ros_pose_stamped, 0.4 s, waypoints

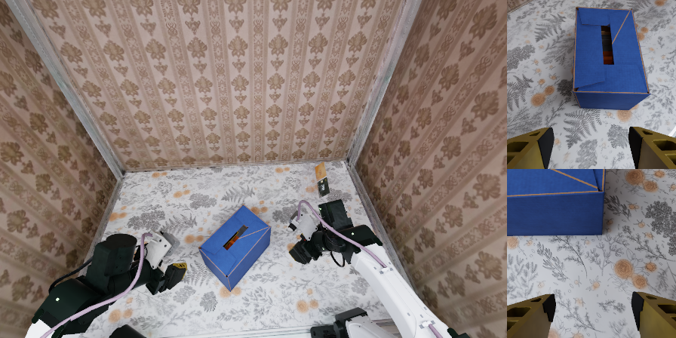R 235 -194 180, 35 46 -81, 73 -68 -7, 60. L 178 167 262, 53 -53 -66, -70 -71 0, 59. Camera -89 -35 896, 67 -4 -74, -7 -100 -1
right_pose: {position: {x: 0.2349, y: -0.1941, z: 0.1799}, orientation: {x: -0.878, y: -0.369, z: -0.265, w: 0.152}}
right_gripper: {position: 0.0599}
left_pose: {position: {x: 0.1782, y: 0.1672, z: 0.2617}, orientation: {x: 0.843, y: -0.348, z: 0.379, w: 0.155}}
left_gripper: {position: 0.0594}

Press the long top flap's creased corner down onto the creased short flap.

right_pose: {position: {x: 0.2131, y: -0.2118, z: 0.1976}, orientation: {x: -0.824, y: -0.431, z: -0.322, w: 0.178}}
right_gripper: {position: 0.0602}
left_pose: {position: {x: 0.1786, y: 0.1677, z: 0.2614}, orientation: {x: 0.845, y: -0.346, z: 0.379, w: 0.153}}
left_gripper: {position: 0.0599}
